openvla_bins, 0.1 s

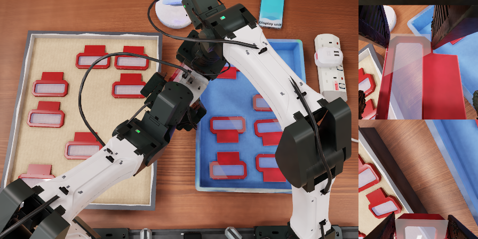R 29 -127 820, -28 14 95, 80 59 14, 45. L 1 -70 810, 24 -53 81, 78 60 16, 91. Camera 888, -1 -30 -95

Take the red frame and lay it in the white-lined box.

128 128 128 128 128 128 88 128 128 128 128 128 128 243
